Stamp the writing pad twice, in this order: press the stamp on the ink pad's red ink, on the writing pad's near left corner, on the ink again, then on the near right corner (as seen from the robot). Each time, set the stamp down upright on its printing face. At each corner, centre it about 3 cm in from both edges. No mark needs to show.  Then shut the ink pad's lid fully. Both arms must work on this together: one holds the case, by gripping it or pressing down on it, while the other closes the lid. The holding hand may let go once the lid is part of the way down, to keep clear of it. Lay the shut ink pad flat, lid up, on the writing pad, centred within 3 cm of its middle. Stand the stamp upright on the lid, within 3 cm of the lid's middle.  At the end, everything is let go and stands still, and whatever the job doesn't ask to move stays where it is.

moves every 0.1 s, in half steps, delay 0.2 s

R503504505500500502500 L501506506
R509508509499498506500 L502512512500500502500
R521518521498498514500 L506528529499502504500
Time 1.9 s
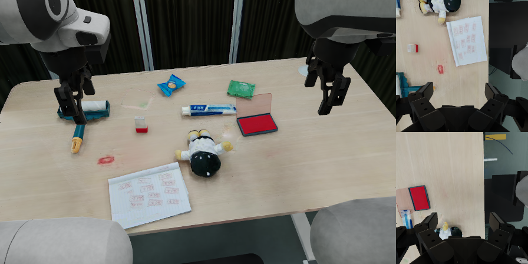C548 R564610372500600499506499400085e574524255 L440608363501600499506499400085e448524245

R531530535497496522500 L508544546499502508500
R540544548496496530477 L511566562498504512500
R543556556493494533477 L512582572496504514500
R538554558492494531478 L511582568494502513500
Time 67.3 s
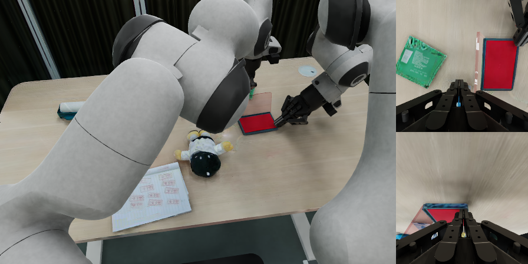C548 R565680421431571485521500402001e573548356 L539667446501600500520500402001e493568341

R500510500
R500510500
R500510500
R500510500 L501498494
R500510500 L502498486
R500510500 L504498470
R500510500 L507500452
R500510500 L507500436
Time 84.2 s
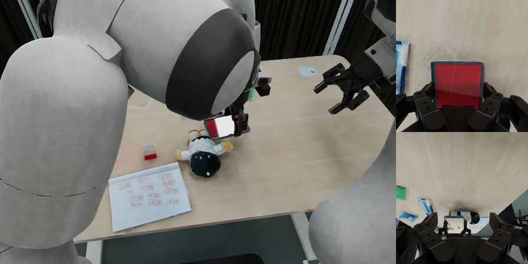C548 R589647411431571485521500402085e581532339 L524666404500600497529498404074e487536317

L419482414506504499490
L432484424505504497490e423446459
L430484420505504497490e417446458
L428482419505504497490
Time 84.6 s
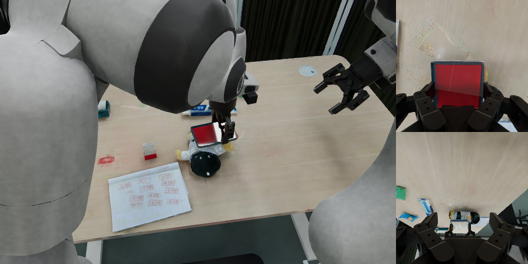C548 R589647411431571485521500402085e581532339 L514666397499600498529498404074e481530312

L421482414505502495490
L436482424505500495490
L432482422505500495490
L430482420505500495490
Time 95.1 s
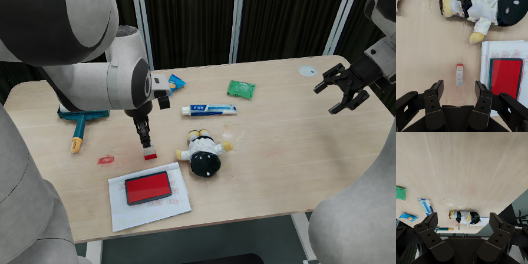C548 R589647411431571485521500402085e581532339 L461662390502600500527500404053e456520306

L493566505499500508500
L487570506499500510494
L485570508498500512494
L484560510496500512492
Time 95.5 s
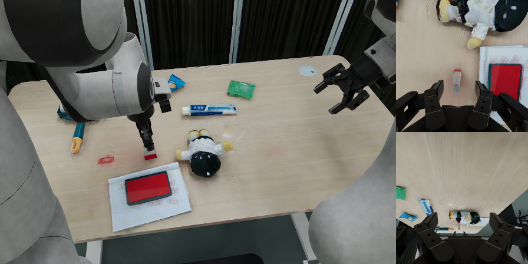C548 R589647411431571485521500402085e581532339 L463666389506600501527500404053e459521307

L486548512497500510500
L490534517497498510489
L493524521499498508491
L495520522499498506492
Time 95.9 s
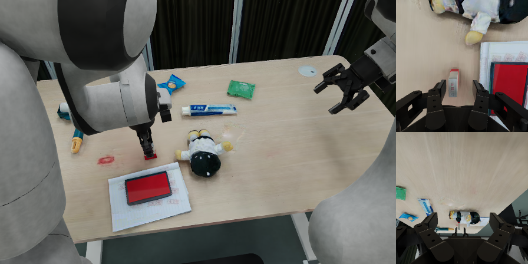C548 R589647411431571485521500402085e581532339 L462672388504600500526499403044e464524311

L495518520499498506500
L496518518499500506500
L494518517499500506500
L494520515499500508500
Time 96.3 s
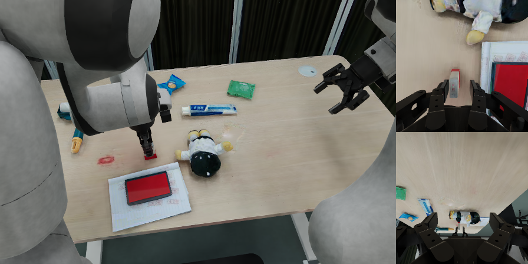C548 R589647411431571485521500402085e581532339 L462672388504600501527500404036e465524312

L493520509497500508500
L492516503497500506500
L494510499
L498502498498498500464
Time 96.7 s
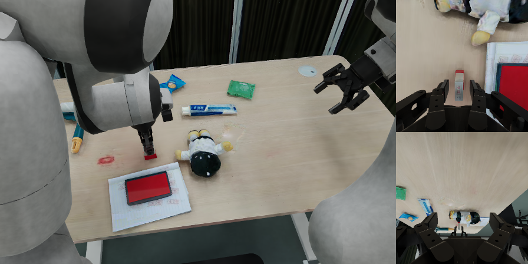C548 R589647411431571485521500402085e581532339 L461674391501600501526500404036e467526314

L503496496500500498464
L505492497500500498466
L505492497501500496480
L505492495500500498485
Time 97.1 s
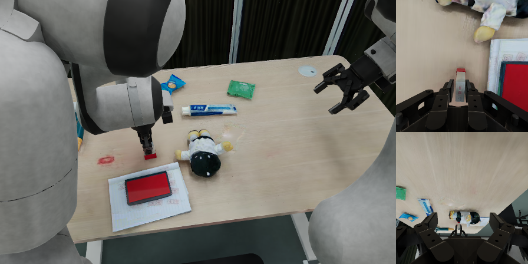C548 R589647411431571485521500402085e581532339 L460676391499600500527500404017e470527316

L505492495500500498485
L505492495500500498485
L505492495
L505492495
L505494495
L503494494
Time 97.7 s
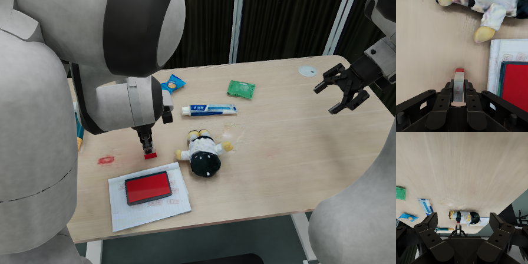C548 R589647411431571485521500402085e581532339 L460675391499600500527500404015e470527315

L501490492
L499486492
L498470488
L498456486
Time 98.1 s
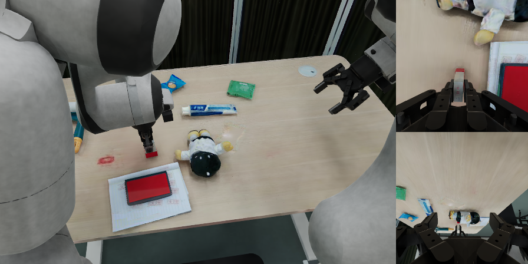C548 R589647411431571485521500402085e581532339 L461674391501600501526501404015e468526314

L501444466
L506440446
L511450421
L518462402499496492490
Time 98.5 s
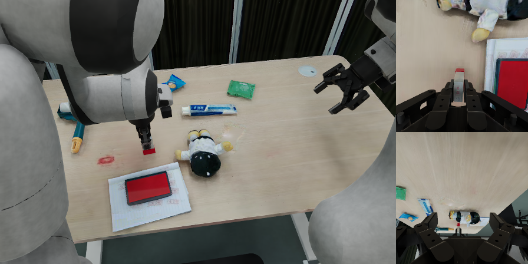C548 R589647411431571485521500402085e581532339 L460669390498600501525501403015e463523310

L520474404499496490490
L520486402500496488490
L515494409499496490490
L507498420501496494490
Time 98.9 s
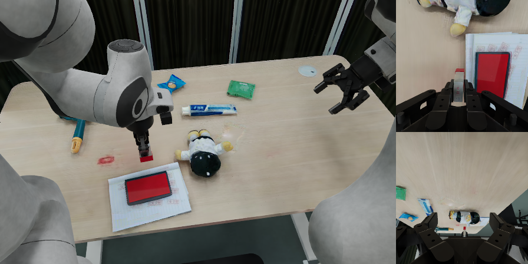C548 R589647411431571485521500402085e581532339 L461664378497600500525501403015e446518300

L501504434
L499508449
L497510461
L497508479504496501490
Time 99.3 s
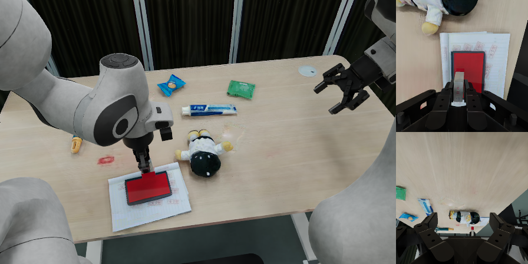C548 R589647411431571485521500402085e581532339 L463664365501600498525498403015e433517293

L495512491506496501490
L494514499506496501490
L494516503506496501490
L489518507504496503490
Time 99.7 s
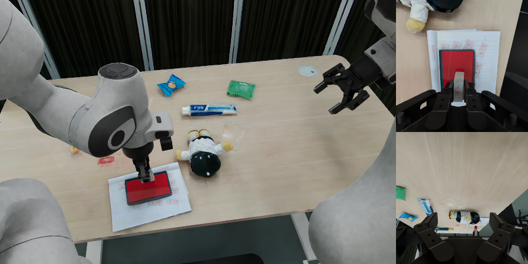C548 R589647411431571485521500402085e581532339 L464666359502600498525497403015e431518292

L486522510503494505490
L486522512503494505490
L486524514503496506490
L486526514503496506490
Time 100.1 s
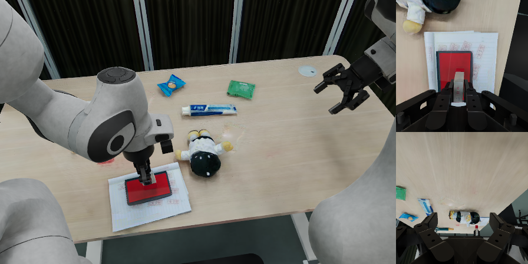C548 R589647411431571485521500402085e581532339 L465667358503600499525498403015e432518292

L484526516503498506490
L482524516503498508490
L480520515503500508490
L481518518503500508490
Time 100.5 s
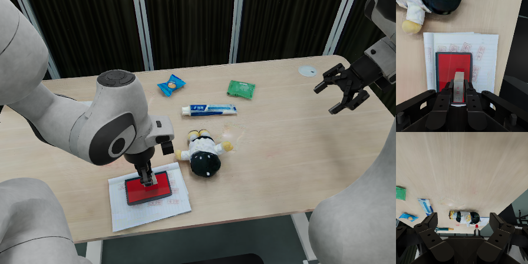C548 R589647411431571485521500402085e581532339 L465668358504600499526498404015e433518293

L481516518503500506490
L483514518503500506490
L482514514501500508490
L482514510501500508490
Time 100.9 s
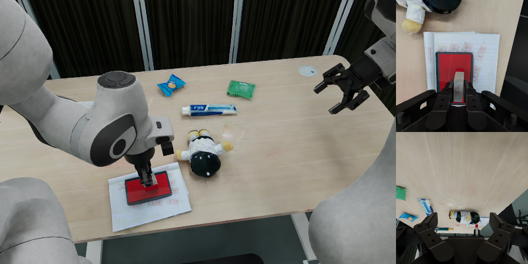C548 R589647411431571485521500402085e581532339 L465669358504600500526499404015e434517294

L487510508499500506490
L491504509
L495500505
hold
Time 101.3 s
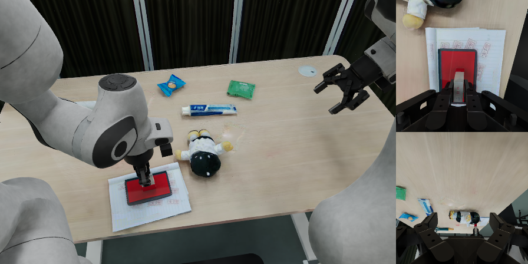C548 R589647411431571485521500402085e581532339 L463670360501600500527500404015e438517296

hold
L499498496
L501498496
L501498496
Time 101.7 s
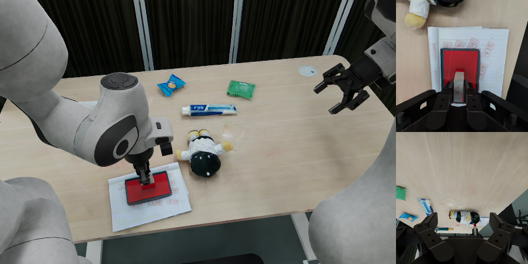C548 R589647411431571485521500402085e581532339 L463671361500600500526500404015e439517297

L501498496
L501498496
L501498496
L501498496
L501498496
L503498496
L503498496
L503498496
L503498496
L503498496
L500500498500500500540
L498500502500500500540
L498500502500500500540
L499498504500500498540
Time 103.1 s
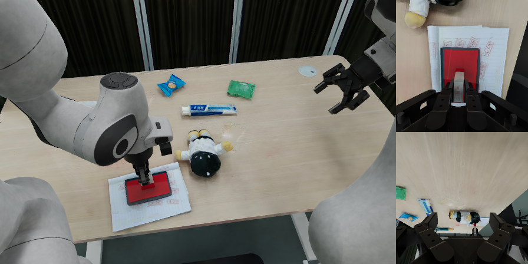C548 R589647411431571485521500402085e581532339 L462671360500600500527500404020e439517297

L501492506502500498540
L503486506502500498536
L505470509502500498525
L507452511504500499513
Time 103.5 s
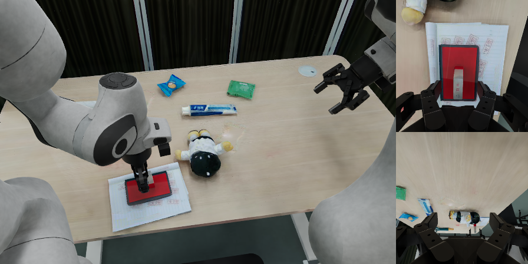C548 R589647411431571485521500402085e581532339 L461671360500600498527498404066e438517296

L506428513506498497500
L508410513506496497500
L506398513509496495500
L506394513509496495500
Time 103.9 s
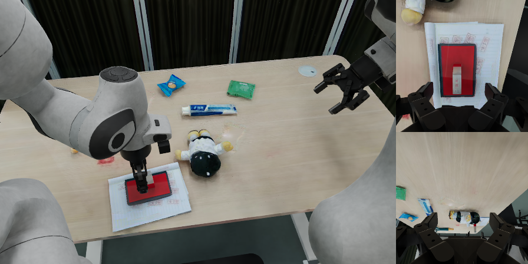C548 R589647411431571485521500402085e581532339 L461667359499600496525497403085e433518292

L505402511510496497500
L503414510510494499500
L501440510510494501500
L496464512510494503500
